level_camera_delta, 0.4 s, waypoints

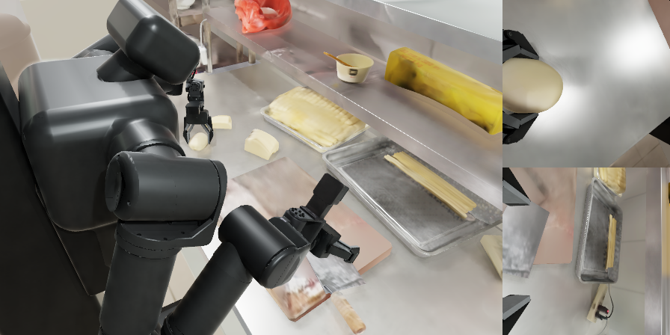R 192 626 535, 63 59 51, 62 1 -79, 107. L -199 806 1148, 1 94 -35, -100 0 -1, 71. Camera 818, 0 63 78, 100 0 0

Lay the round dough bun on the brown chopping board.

L499449501500500500498
